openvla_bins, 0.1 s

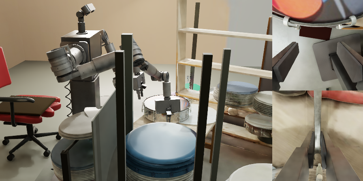R 202 208 1841, 6 98 17, -100 7 -5, 7. L 32 41 2079, 15 95 28, -35 31 -88, 49. Camera 861, 0 -94 -34

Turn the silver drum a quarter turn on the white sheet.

128 128 128 128 128 128 7 129 133 128 126 129 125 159
